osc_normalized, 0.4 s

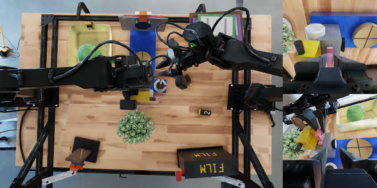R 92 -61 169, -25 80 -54, 95 10 -29, 24. L 39 26 158, -1 -30 -95, 100 -1 -1, 12. Camera -14 -5 737, 3 2 -100, 2 -100 -2

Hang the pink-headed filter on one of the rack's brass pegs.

[0.000, 0.000, 0.000, 0.000, 0.000, 0.000, 0.39, 0.000, 0.002, 0.148, 0.000, 0.000, 0.000, 1.00]
